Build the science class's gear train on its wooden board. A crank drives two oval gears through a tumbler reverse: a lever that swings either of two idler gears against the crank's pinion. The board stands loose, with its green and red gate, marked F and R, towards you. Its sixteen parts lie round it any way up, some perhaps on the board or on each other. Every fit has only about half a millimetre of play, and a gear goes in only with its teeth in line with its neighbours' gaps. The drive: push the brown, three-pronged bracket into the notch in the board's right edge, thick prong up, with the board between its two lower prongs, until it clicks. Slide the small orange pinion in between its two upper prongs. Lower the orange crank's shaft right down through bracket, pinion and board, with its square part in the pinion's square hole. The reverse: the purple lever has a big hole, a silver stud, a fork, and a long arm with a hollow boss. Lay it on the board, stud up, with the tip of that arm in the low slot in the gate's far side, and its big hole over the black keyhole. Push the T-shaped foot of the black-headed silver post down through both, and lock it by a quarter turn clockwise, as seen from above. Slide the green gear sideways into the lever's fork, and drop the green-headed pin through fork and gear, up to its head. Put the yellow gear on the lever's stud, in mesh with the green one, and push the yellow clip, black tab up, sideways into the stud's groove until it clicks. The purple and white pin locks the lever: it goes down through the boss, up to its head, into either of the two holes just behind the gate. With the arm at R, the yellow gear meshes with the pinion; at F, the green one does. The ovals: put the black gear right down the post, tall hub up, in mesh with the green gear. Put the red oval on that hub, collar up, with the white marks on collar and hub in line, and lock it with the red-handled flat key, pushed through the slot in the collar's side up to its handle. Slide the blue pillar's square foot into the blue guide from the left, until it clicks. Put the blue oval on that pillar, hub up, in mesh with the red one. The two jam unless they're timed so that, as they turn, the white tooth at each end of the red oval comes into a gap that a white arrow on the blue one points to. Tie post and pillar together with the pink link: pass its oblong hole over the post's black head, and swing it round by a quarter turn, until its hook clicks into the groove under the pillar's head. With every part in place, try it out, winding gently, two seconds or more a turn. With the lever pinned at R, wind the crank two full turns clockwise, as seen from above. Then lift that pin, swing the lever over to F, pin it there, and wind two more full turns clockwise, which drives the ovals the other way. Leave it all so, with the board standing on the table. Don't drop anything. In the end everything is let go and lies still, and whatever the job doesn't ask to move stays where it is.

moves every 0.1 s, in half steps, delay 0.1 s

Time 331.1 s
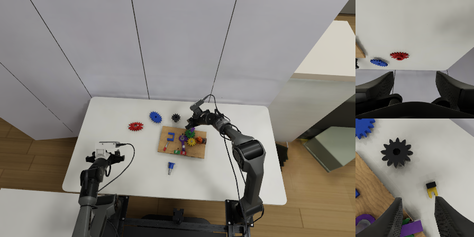C561 R518750389459581543573500569033 L420730333496574567400498496069

R507532528494474489500
R504530525495478491500
R504530525495480491500
R503526521495482491500
R505520517497486493500
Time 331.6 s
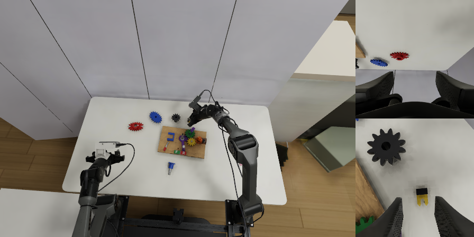C561 R519756395458585532561499580033 L420730333496574567400498496069

R504516513499490496500
R503516509499494496500
R499516508
R499518508500496498500
R499518506
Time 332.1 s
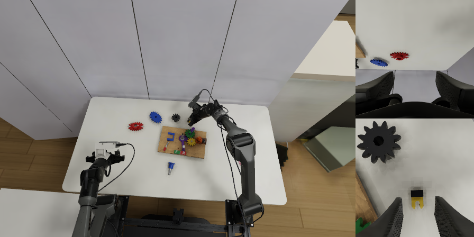C561 R519760397459586529557499582033 L420730333496574567400498496069

R499510506
R499502508
R499498508
R499496508
R499496506
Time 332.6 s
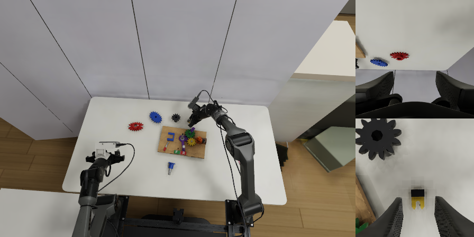C561 R519762397459587528556499583033 L420730333496574567400498496069

R499496508
R499498506
hold
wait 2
R496518501
R489532502
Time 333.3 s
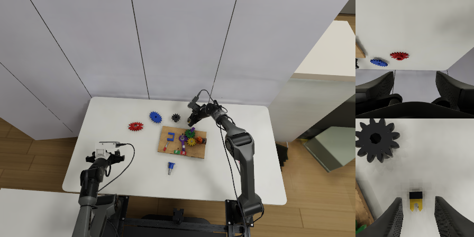C561 R519762398459586529555499583033 L420730333496574567400498496069

R487536502
R489532504
R489526506
R489520506
R487516506
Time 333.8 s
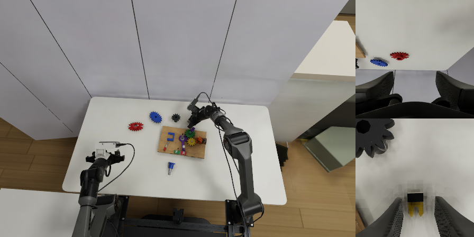C561 R519769398459587528556499583033 L420730333496574567400498496069

R487510504
R487510504
R487512502
R487512502
R488508500
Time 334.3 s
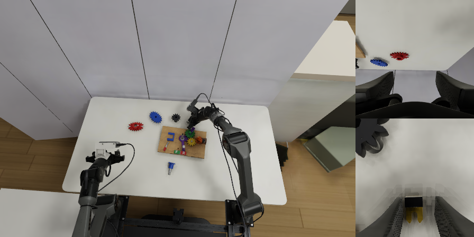C561 R518773399459587529556499583033 L420730333496574567400498496069

R488502500500498500500
R490498500
R490498498
R491500494
R491502492
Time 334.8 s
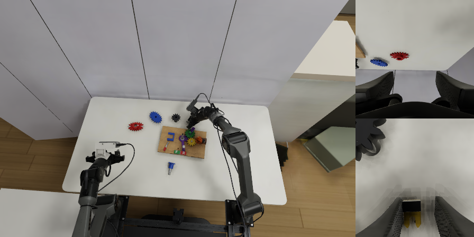C561 R518773400459586529556499583033 L420730333496574567400498496069

R493502493498498500467
R497500495498498500467
R499500496500500500482
R500500498500500500484
R500500498500500500484
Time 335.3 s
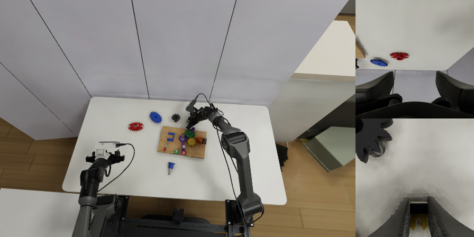C561 R517773399459587528555499583017 L420730333496574567400498496069

R502500498500500500484
R500500498
R502502498
R500500498
R500500500
R500474498 L522512514490502490460
R500448498 L544526526481502480460
R501434492496508499490 L563534535474500475460
R502426488494516499490 L569540538472496475465
R502438488494518497490 L559532537475496479478
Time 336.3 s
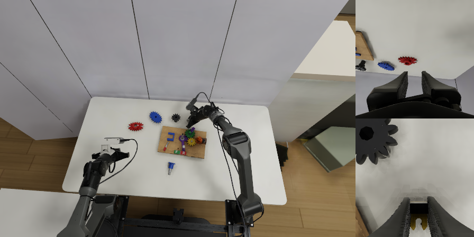C561 R517767398460587528558501582017 L428734336505580560400508497013

R505456485490522496490 L556532538477492482500
R505472481489526496490 L562534539477490482500
R508480479489528496490 L568536540477486482500
R508482479490528496490 L568538542478484484500
R507480481493528495490 L568538542480482486500
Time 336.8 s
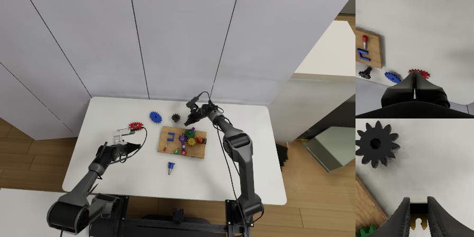C561 R518761394467590528571504570017 L441742344513589544402519489000

R507480483493528495490 L568540542480482486500
R504482489494520497490 L551530533485486491500
R506482489496522497490 L551530533487484492500
R506482487497524495490 L559532535488480490500
R507482483497528495490 L566538540486478489500
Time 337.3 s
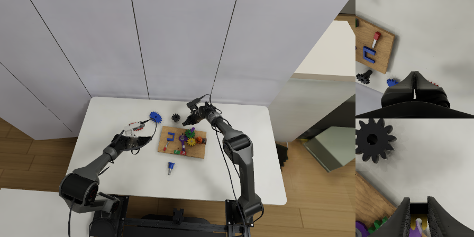C561 R518759391475593528582505557017 L453749351515593534406524475000

R506482489498520498490 L551530531489482492500
R506484489498522498490 L551530531491480492500
R506484487499524496490 L557534534492478490500
R507484483499530496490 L566538542492474490500
R506484489499522496490 L548528531493480493500
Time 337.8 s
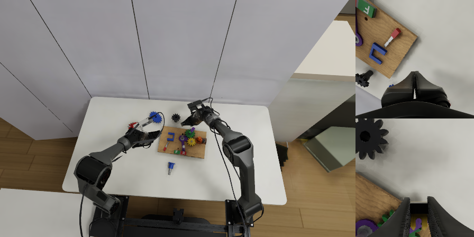C561 R519758387483594529591504541017 L465755358516594529413528459000

R508484487501524496490 L546534528493480493500
R509484483501530496490 L550544529493478493500
R509484483503528496490 L546544526495480493500
R509484481503534496490 L528548517497486495500
R510484477505540495490 L513550508
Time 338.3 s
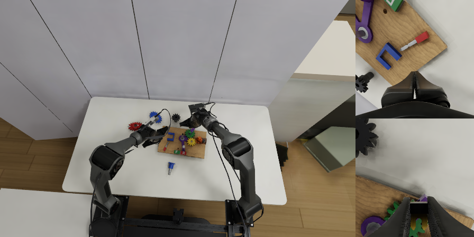C561 R520757383491595531597501523017 L475763364517595527422530445000

R513484474507546495490 L505544505
R513486472511548496490 L504538503
R513488470513548496490 L495534491497502504500
R515488472515548496490 L491534482495502505500
R515492470517546497490 L485540471488502508500
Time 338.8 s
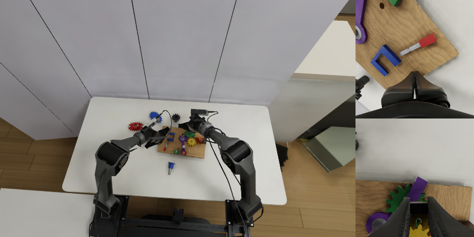C561 R521756376505593536600498492017 L477769366518594528423531444000

R517496472518544499490 L478550462484502511500
R513496482514532498490 L478552462484502511500
R512500490513524498490 L475558455480502513500
R509502493511518498490 L470564448477502514500
R509504493511516498490 L469568444475502514500
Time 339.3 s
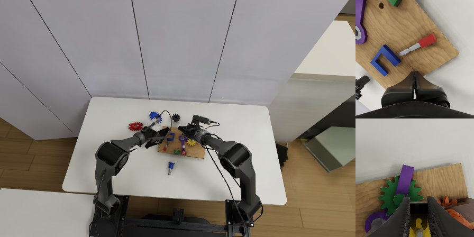C561 R523757371516589542595499468017 L477769366518594529423531444000

R509504495510514500490 L467572442475502516500
R507502497508510499490 L465574441475502516500
R504504501506506499490 L467572444475502516500
R499506506 L469570444475502516500
R497512508 L467570444475502516500
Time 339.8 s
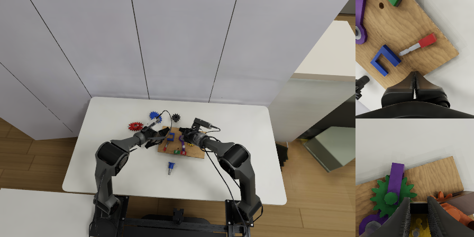C561 R524759369520587544591500459017 L477769366518594529423531444000

R497512508 L467570444475502514500
R499510506 L467570444475502516500
R499506504 L469570444475502516500
R499504504 L469570444475502516500
R499504504 L467570444475502514500
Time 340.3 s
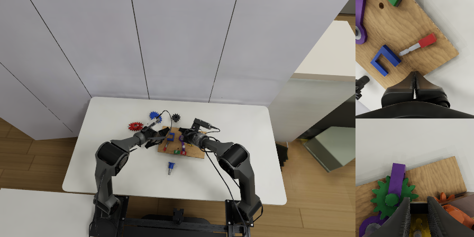C561 R524760370519587545591501459017 L477769366518594529423531444000

R499504504 L467572444475502516500
R499502504 L467570444475502516500
R497502504 L467570444475502516500
L469570444475502514500
L469570444475502514500
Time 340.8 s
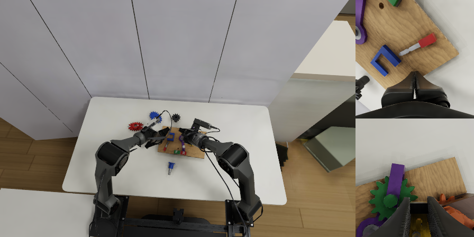C561 R524761370520587545592500460017 L477769366518594529423531444000

R498498502 L469570444475502516500
R498496502 L467570444475502516500
R500496502 L467570444475500514500
R500496502 L467570444475500514500
R500496502 L469570444475500516500
L467570444475502516500
R500506500 L469570444475502514500
R500514500 L467568444475502514500
R500514498500502498490 L469568444475502516500
R500518498 L469568444475502516500
R501518496500502498490 L467568446475500514500
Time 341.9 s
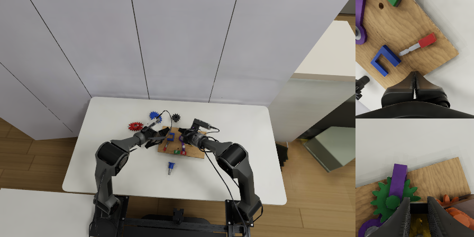C561 R524762370520586546592501460017 L477769366518594529423531445000

R501516492 L467568444475500516500
R500514488 L467566444475500516500
R500514486 L467566444475502516500
R504518487497500495490 L467566444475502516500
R506520489497500495490 L467566444475502516500
